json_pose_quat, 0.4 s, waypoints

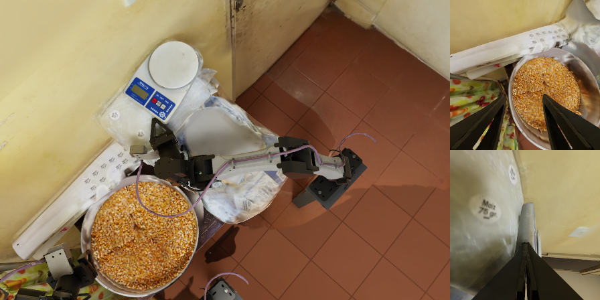R 480 24 293, 94 -34 -7, 7 -1 100, 0. L 360 435 239, 53 -36 -77, -40 -90 14, 54. Camera 91 108 1303, 18 -16 -97, -70 -71 -2
{"right": {"position": [0.480, 0.024, 0.293], "rotation": [0.559, 0.596, 0.426, 0.389], "gripper": 0.000}, "left": {"position": [0.360, 0.435, 0.239], "rotation": [0.135, 0.925, -0.172, 0.312], "gripper": 0.054}}

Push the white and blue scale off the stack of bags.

{"right": {"position": [0.477, 0.027, 0.297], "rotation": [0.541, 0.609, 0.420, 0.400]}, "left": {"rotation": [0.135, 0.925, -0.171, 0.311]}}
